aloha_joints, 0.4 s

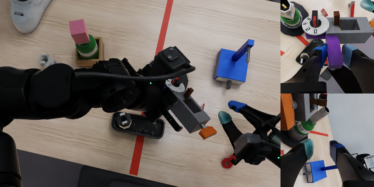R joints -20 72 -13 103 -10 5 40, 242 -148 235, 62 72 -31, 64 -23 73, 26. L joints -62 -30 65 116 -75 28 71, 235 -19 263, 9 -44 -89, -66 -70 28, 18. Camera 128 11 821, 19 4 -98, 19 -98 0
[-1.074, -0.526, 1.128, 2.023, -1.314, 0.492, 1.235, 0.20, -0.348, 1.253, -0.228, 1.793, -0.169, 0.082, 0.695, 0.29]

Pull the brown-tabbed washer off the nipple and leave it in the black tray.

[-1.074, -0.526, 1.128, 2.023, -1.314, 0.492, 1.235, 0.00, 0.005, 1.226, -0.342, 1.755, -0.572, 0.147, 0.891, 0.28]
